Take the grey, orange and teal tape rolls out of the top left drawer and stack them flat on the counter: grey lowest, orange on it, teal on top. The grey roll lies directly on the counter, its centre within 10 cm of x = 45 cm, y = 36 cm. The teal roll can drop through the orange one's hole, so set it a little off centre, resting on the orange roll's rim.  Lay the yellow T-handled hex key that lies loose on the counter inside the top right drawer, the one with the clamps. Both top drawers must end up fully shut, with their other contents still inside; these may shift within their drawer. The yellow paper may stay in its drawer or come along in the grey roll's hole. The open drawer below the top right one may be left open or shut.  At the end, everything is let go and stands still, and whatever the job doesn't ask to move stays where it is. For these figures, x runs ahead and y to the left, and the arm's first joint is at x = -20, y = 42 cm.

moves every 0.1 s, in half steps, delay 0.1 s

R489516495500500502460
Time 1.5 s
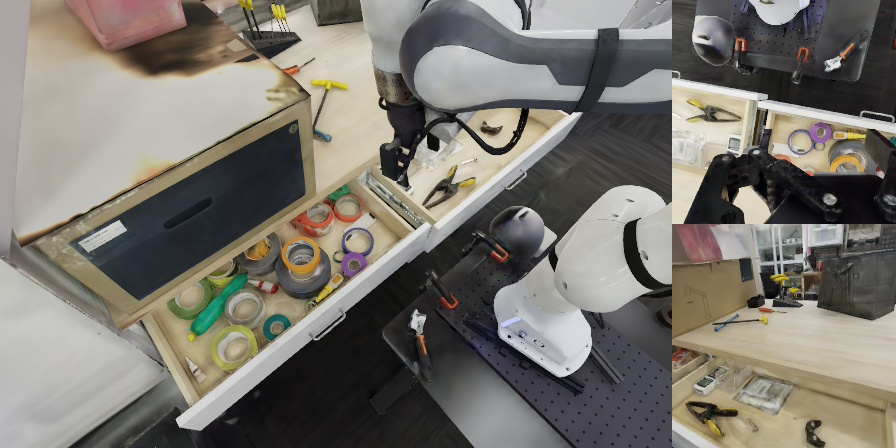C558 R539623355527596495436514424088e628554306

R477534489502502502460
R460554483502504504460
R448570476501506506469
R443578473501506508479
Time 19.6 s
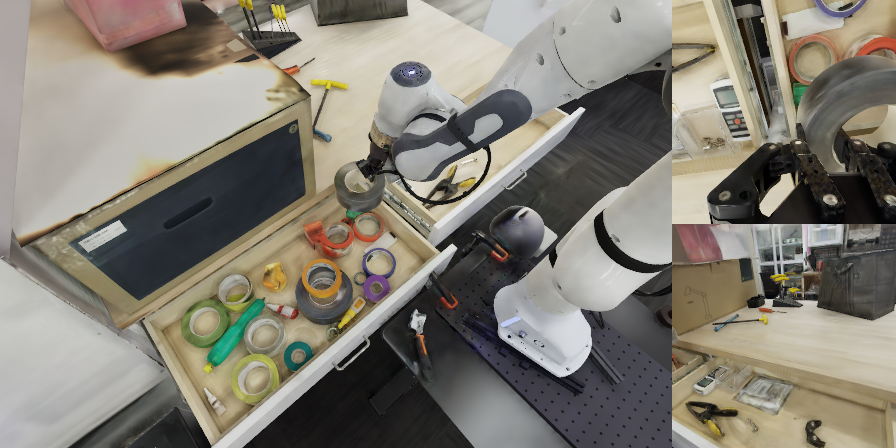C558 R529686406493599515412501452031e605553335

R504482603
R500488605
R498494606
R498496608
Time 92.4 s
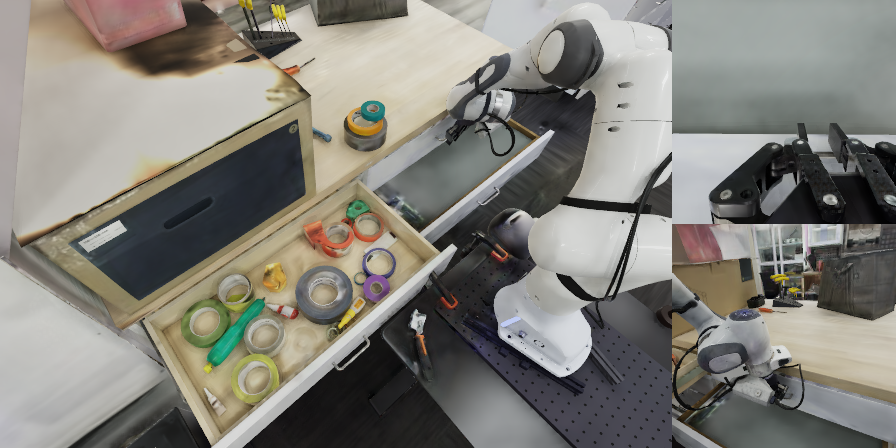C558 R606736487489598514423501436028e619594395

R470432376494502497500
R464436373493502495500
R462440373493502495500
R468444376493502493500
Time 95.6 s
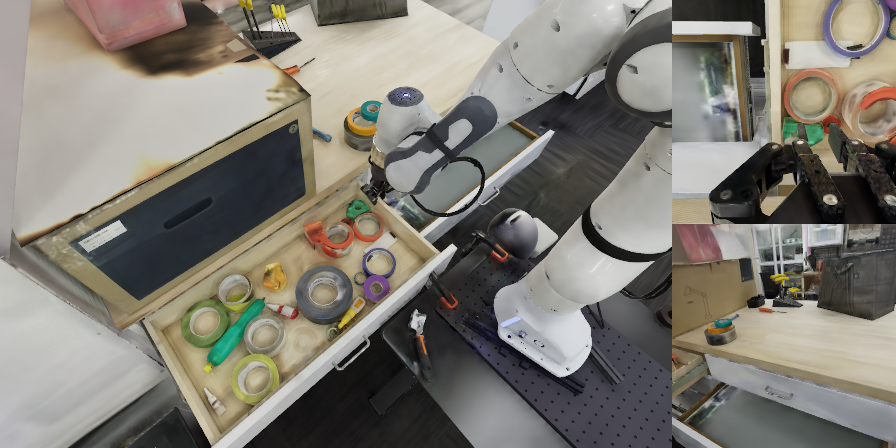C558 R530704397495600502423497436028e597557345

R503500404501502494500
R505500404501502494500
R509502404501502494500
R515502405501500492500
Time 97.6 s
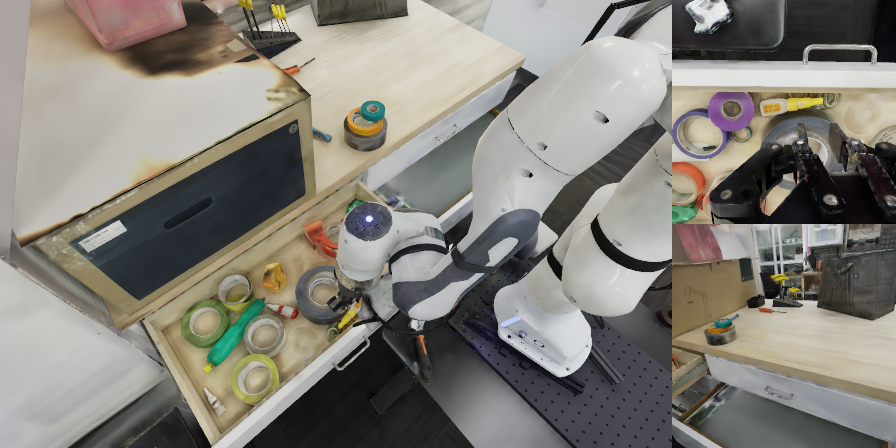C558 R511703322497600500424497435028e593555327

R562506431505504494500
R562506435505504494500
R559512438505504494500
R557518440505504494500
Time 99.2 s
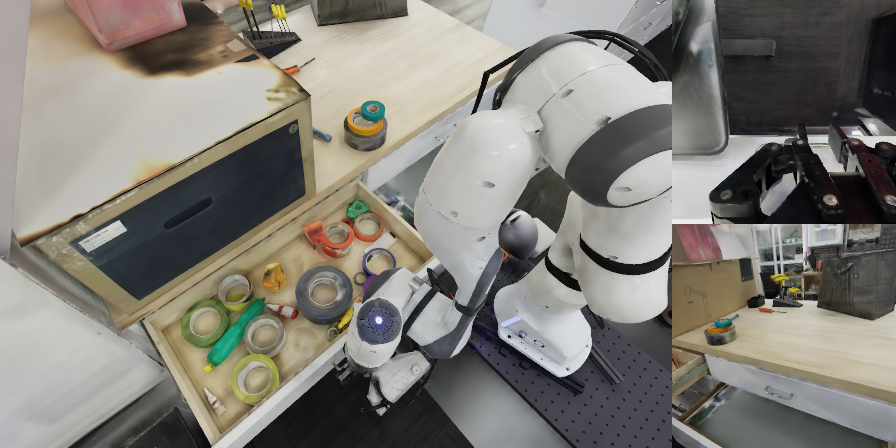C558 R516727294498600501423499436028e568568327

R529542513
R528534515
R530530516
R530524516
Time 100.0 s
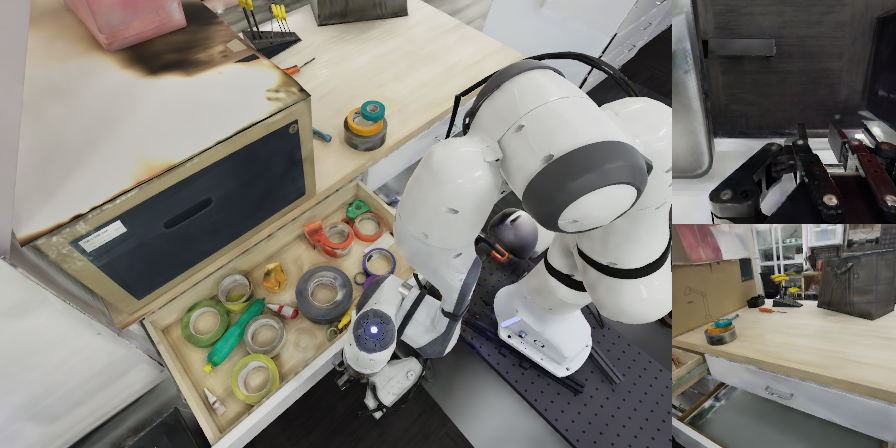C558 R515736293498600501423499436028e560574324

R532510516
R532506516
R532502516
R532502516
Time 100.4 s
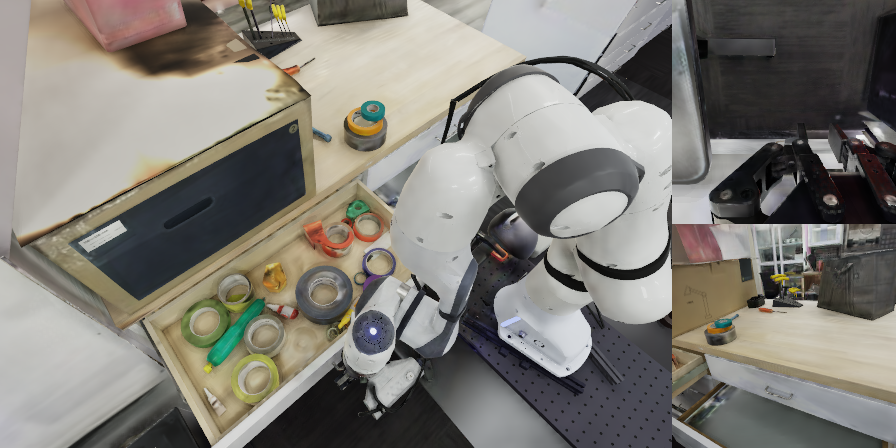C558 R515737293498600501423499436028e559575323

R532502516
R533500514
R527498509
R517496506
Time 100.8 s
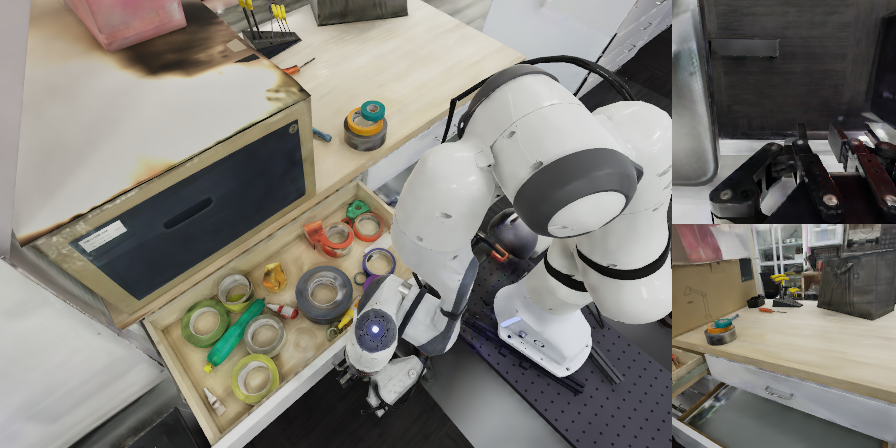C558 R517738294499600501423500436028e559575324

R507492505
R502492504
R498490504
R498492504
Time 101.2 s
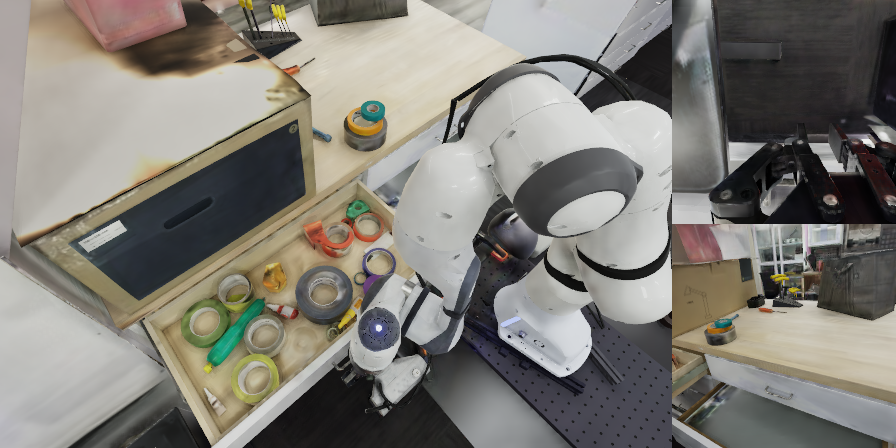C558 R519738295500600501423501436028e559575324

R498492502
R500496500
hold
hold
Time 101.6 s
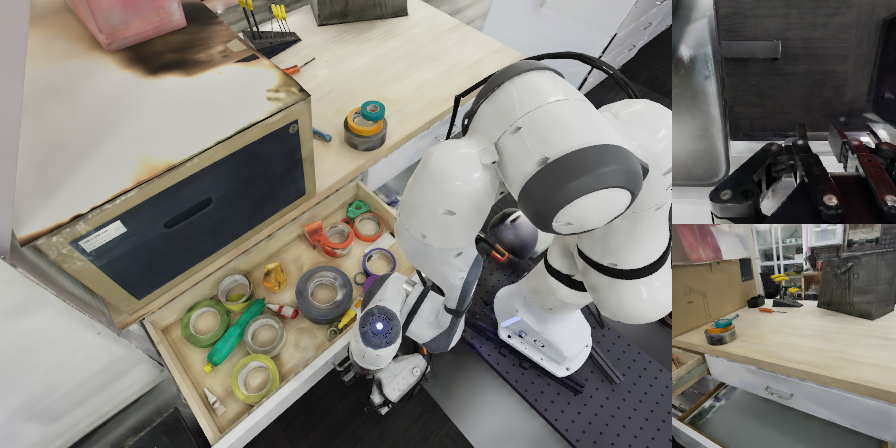C558 R519737295499600501423500436028e560574324

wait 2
R491502509
R481502522
R472502531
R465502538
R455502545502498502500
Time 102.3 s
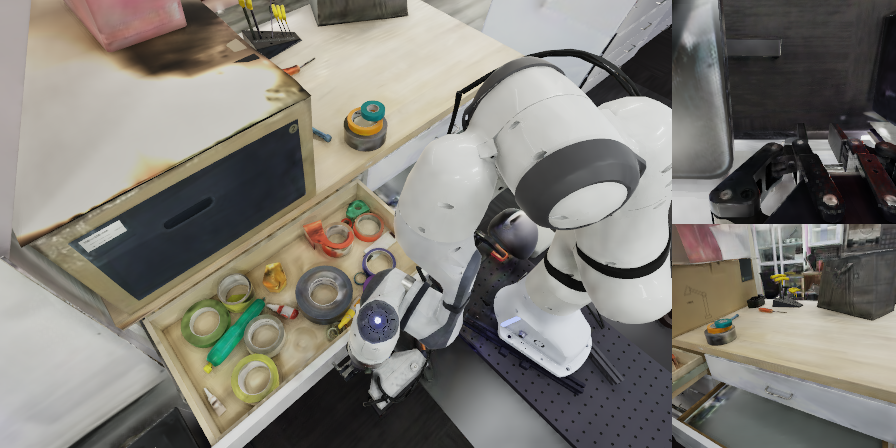C558 R518737298499600501423500436028e560574326

R448504550506500503500
R434506565507500505500
R422506580509500505500
R415508589511500505500
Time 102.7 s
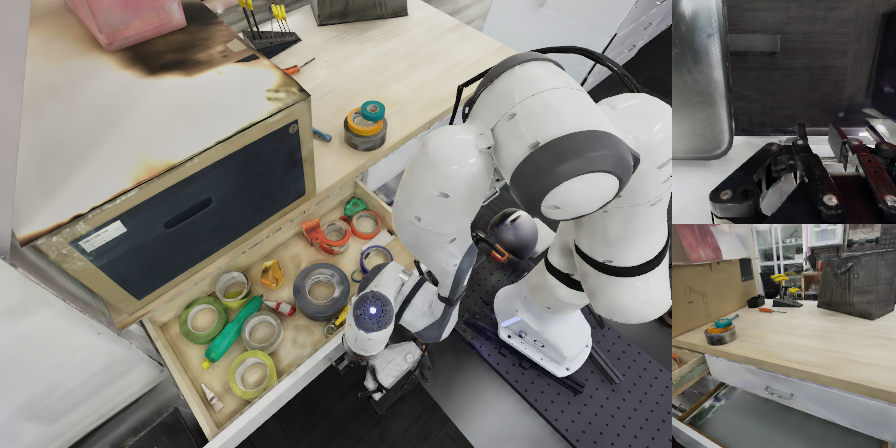C558 R515736302498600501423499436028e560574328

R408508596513502508500
R408508598513502508500
R408510598513500508500
R411510594513498506500
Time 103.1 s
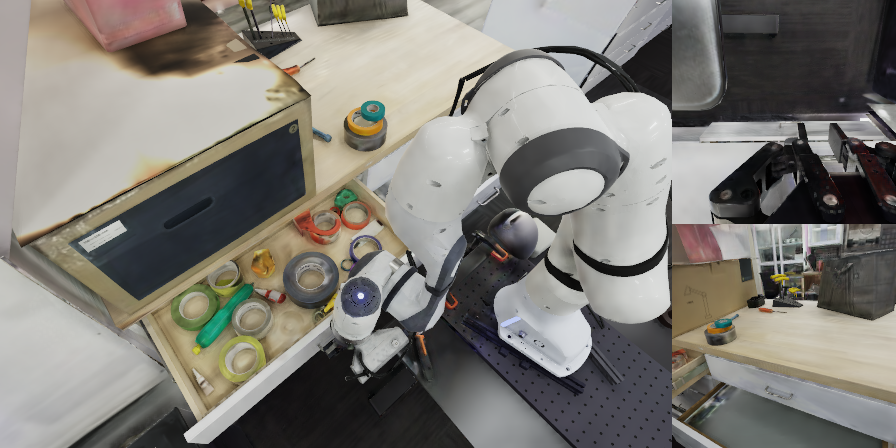C558 R507736311495600504423498437028e559575331

R415512591513498506500
R418514587513498506500
R420516585513498506500
R422516584513498506500
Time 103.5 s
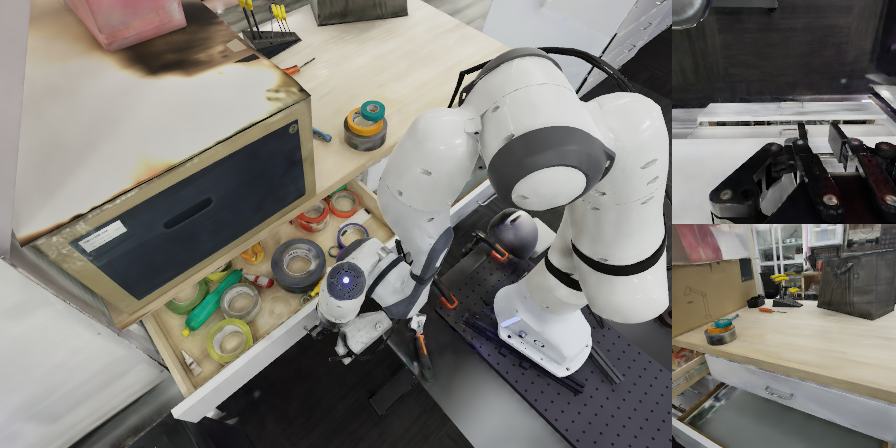C558 R498735322491599508423498437028e558577333

R422516584511498505500
R422516584511498505500
R422516586511498505500
R420516587513498506500
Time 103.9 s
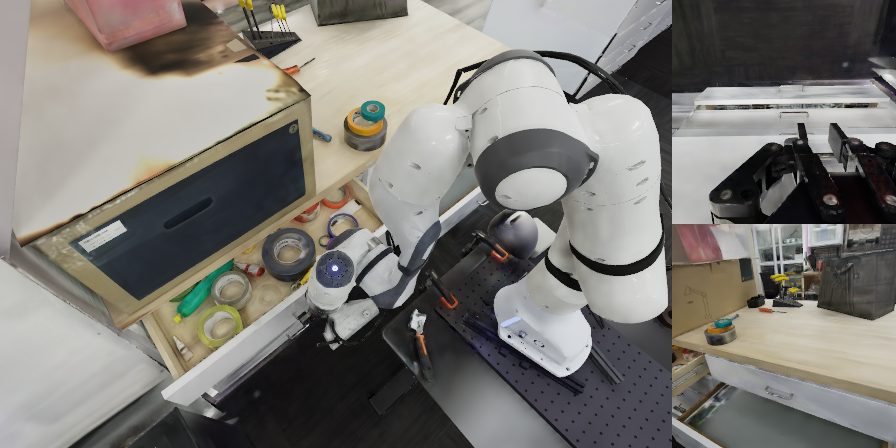C558 R490736331488599511423498437028e557579335

R417516589513498506500
R417516589513498506500
R417516589513498506500
R417516589513498506500
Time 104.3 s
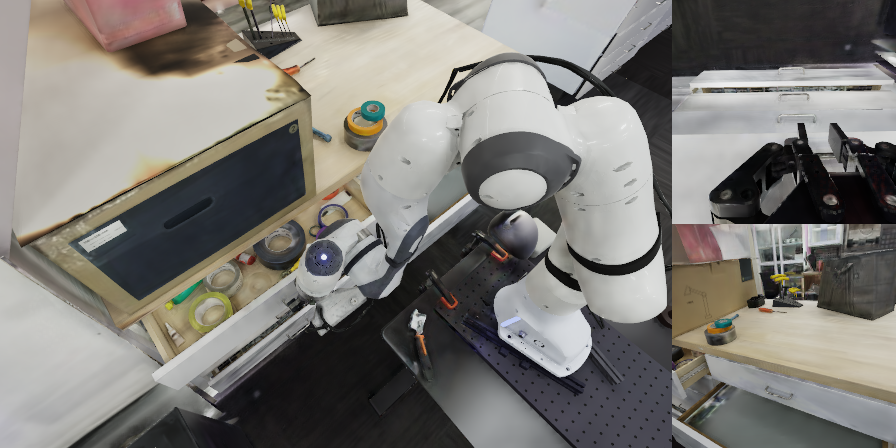C558 R483736340485598515422498437028e555581337

R417516589513498506500
R417514589513498506500
R417514589513498506500
R419514589513498506500
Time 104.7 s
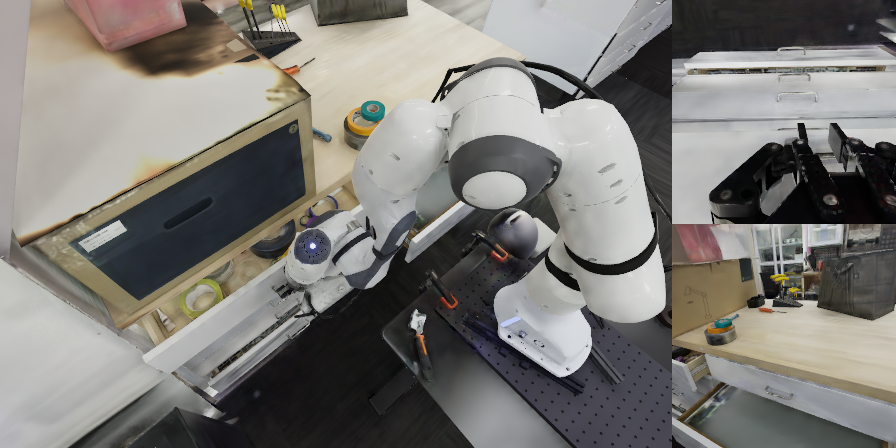C558 R475736350483597519422498437028e553585339

R422514584513498506500
R434514571512498503500
R441514562512496503500
R447514554510496501500
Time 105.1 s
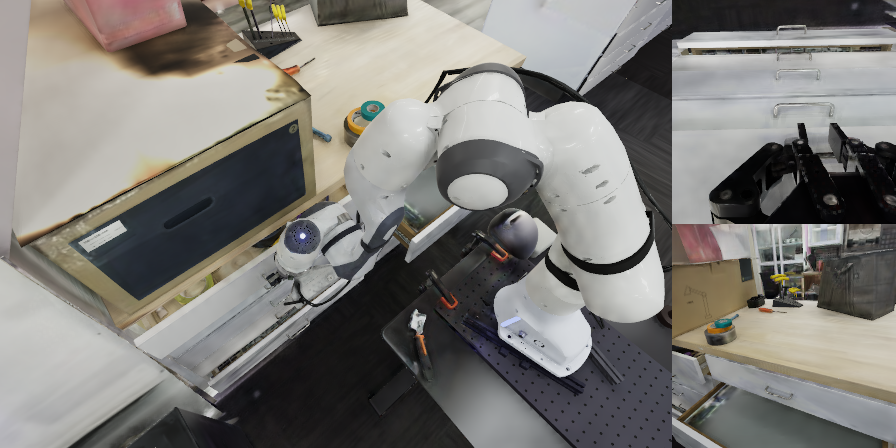C558 R467736358480595522422498437028e551588341

R455516545510496501500
R461516540508498499500
R464516534506498499500
R466516532506498499500
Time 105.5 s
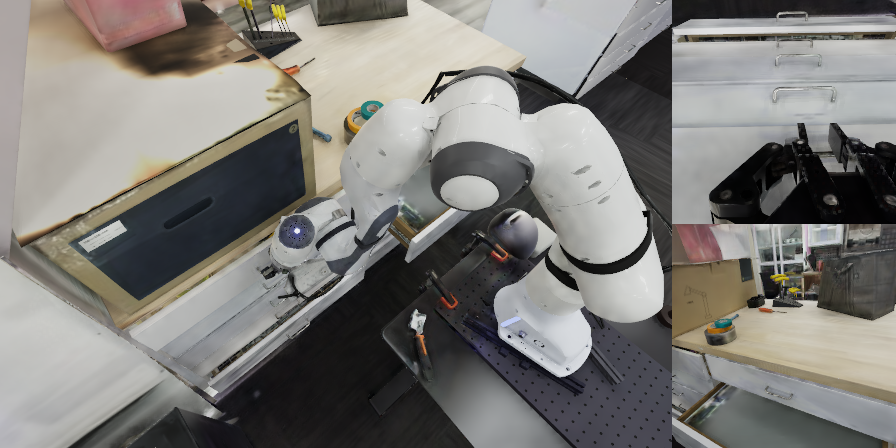C558 R464736363478595524422498437028e550590343

R466516532
R469516529
R469516529
R468516531
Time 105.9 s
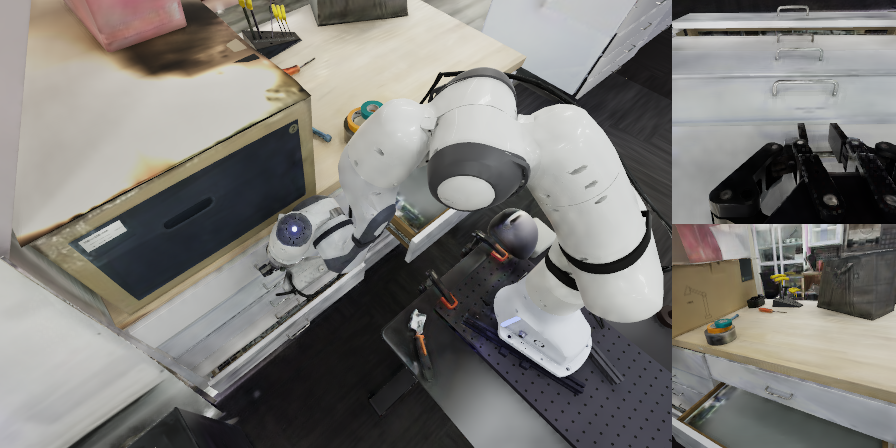C558 R462736365478594525423499436028e549591343

R471518527
R473518523
R476516519
R478516518
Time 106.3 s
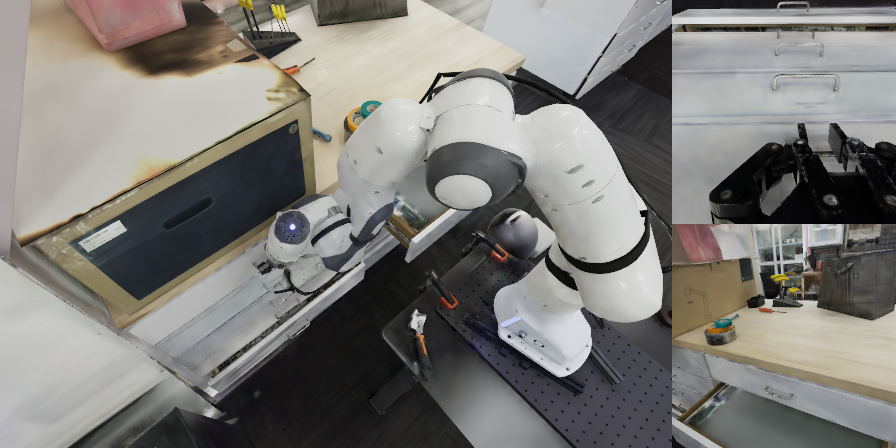C558 R461736367478594525423499436028e549592344

R480516514
R483514512
R483512510
R485508510
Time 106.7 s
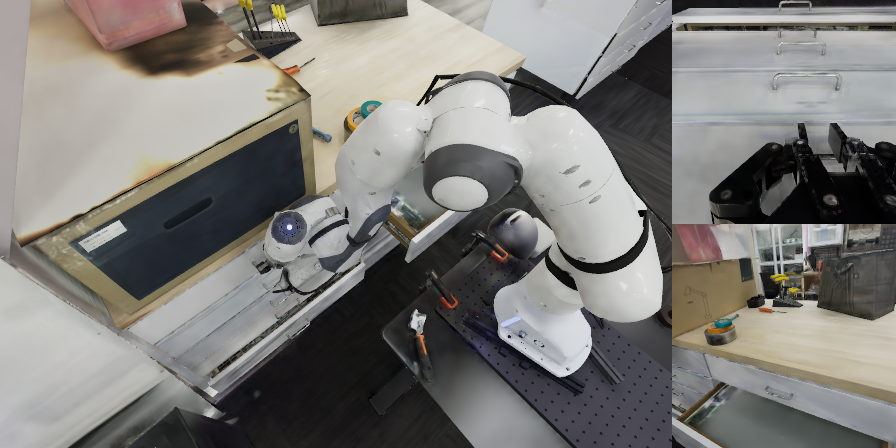C558 R460737367479594526423500436028e548593344

R487504509
R489502509
R489498509
R491498509
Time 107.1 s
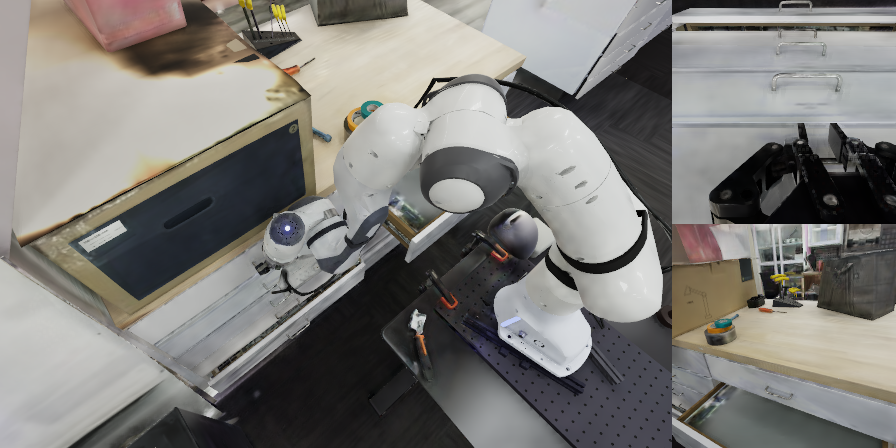C558 R459738367479594526423500436028e548594344

R491496509
R491496509
R491496509
R505492493
R519488476
R535474456498500500540
R553462438494500497540
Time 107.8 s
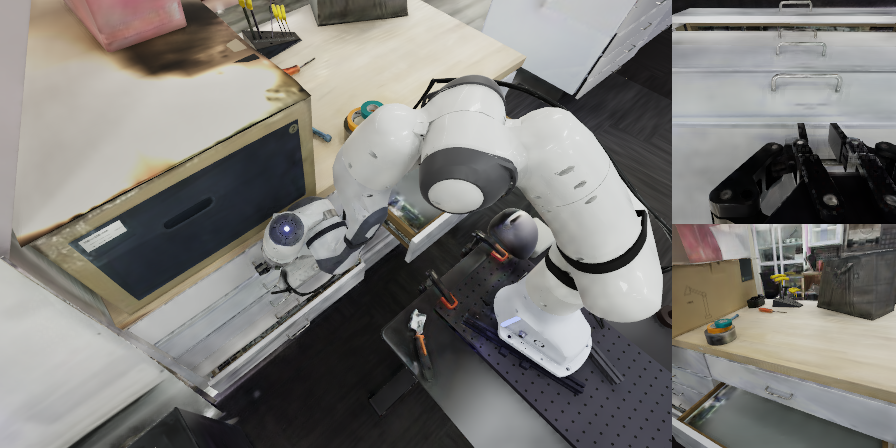C558 R459738367479594526423500436029e548594344

R567442427489500491540
R579428423483502486540
R585416425480500482538
R588410432480498480528
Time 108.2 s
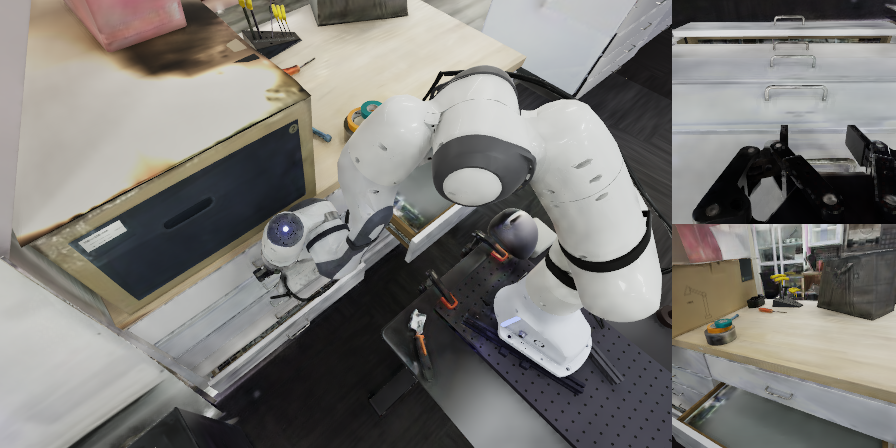C558 R461732360482596521423499437064e551589344

R587420440482498482519
R583432445486498482509
R573458458489498487500
R562480467495496489500
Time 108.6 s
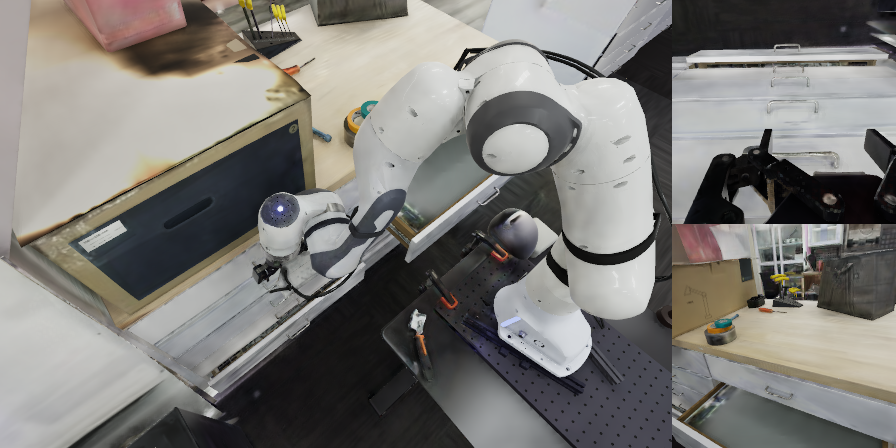C558 R466721354488599512422498437088e559580347

R553494476497498494500
R547500479499498494500
R543500479
R538498480
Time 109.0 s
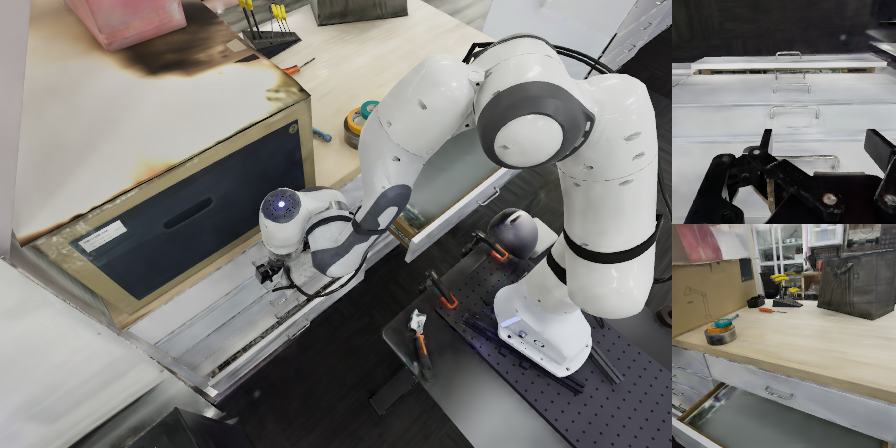C558 R469719352490599510423499437088e561578348

R534498482
R528498487
R517498494
R508500497
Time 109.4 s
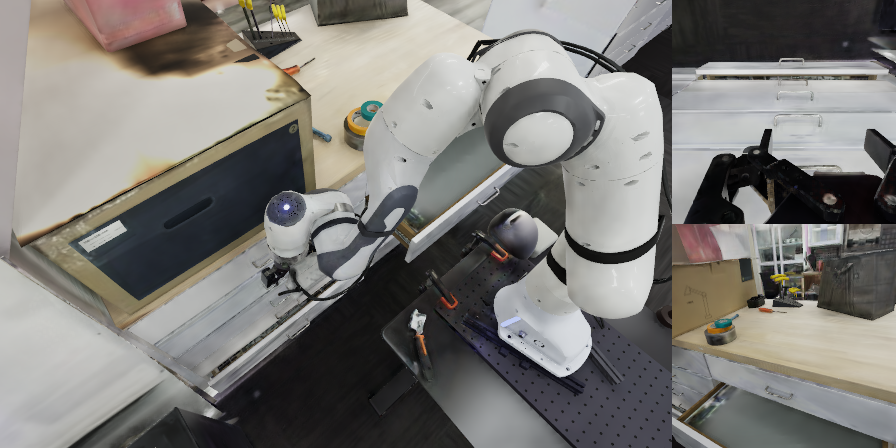C558 R473719350492599510423500436088e563576347

hold
R496502500
R494502501
R494502501
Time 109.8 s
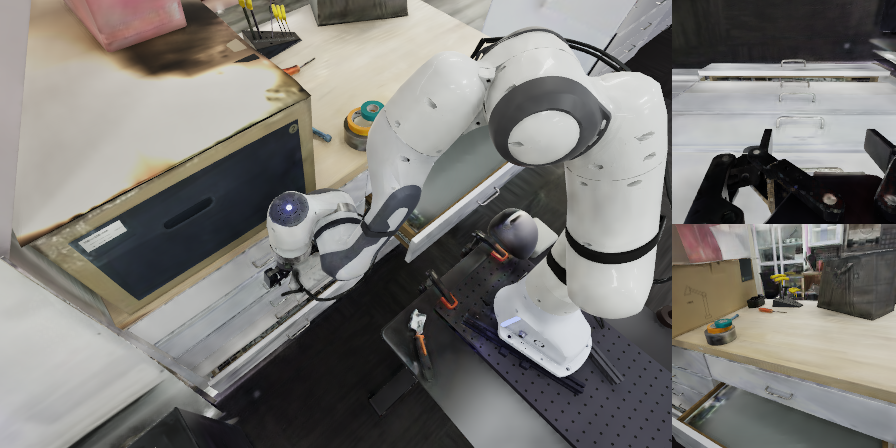C558 R474718350492599510423500436088e564575346

R494502501
R494502501
R494502501
R494502501
R494502501
R494502501
R494502501
R496504502
R496504502
R498504500
R498504500
R498506500
R498504500
R498504500
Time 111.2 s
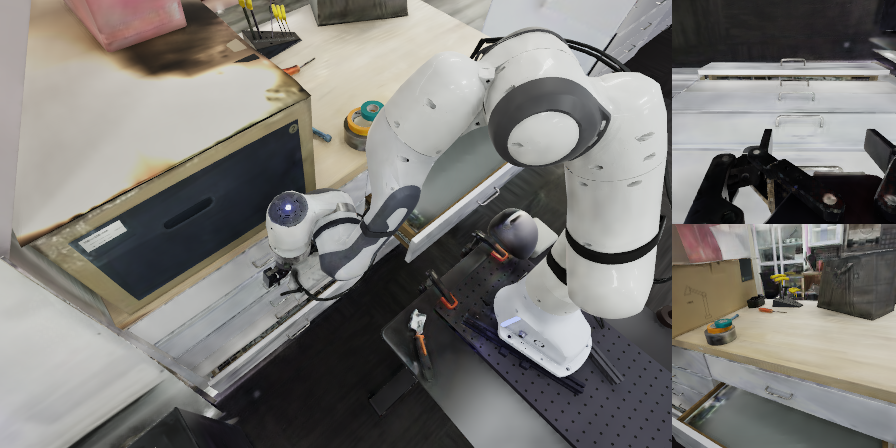C558 R474718350492599510423500436088e563575346

hold
hold
hold
hold
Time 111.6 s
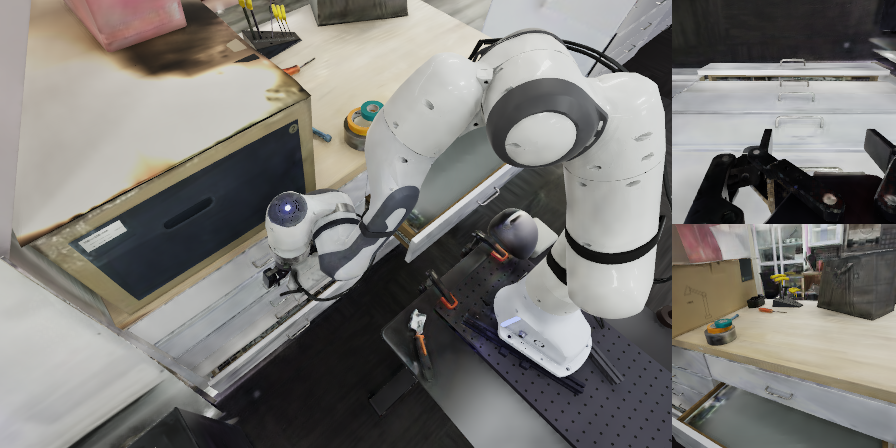C558 R473719350492599510423500436088e563576346

hold
hold
hold
hold
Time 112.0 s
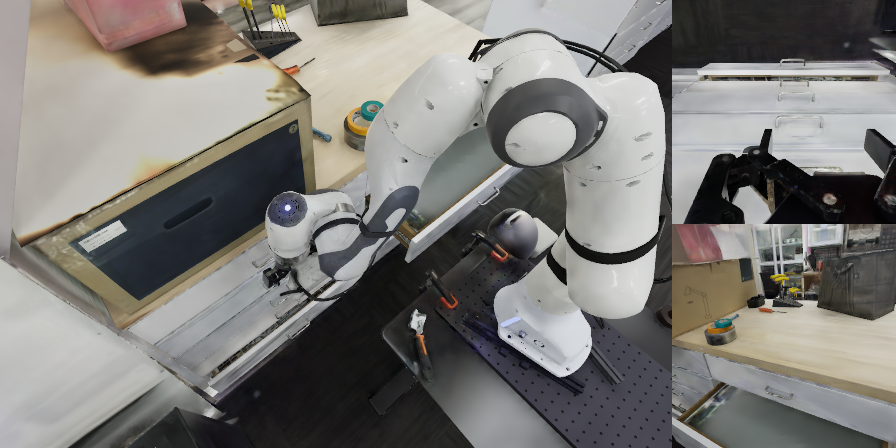C558 R473719350492599510423500436088e563576346

hold
hold
hold
hold
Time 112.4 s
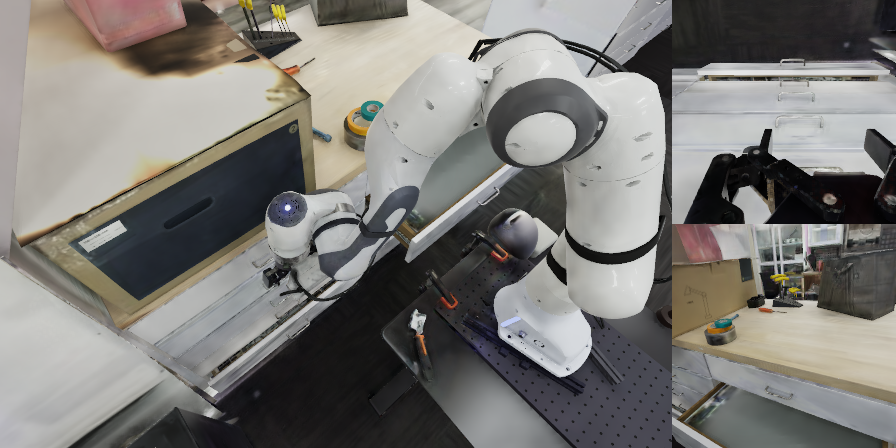C558 R473719350492599510423500436088e563576346

hold
hold
hold
hold
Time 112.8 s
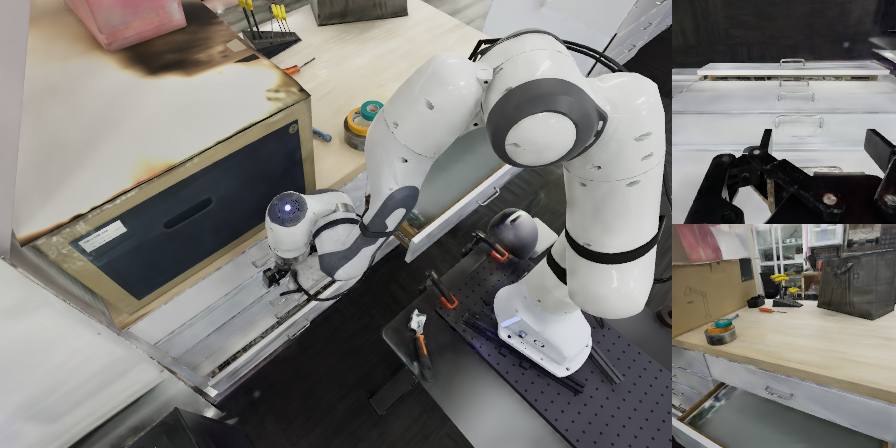C558 R473719350492599510423500436088e563576346

done
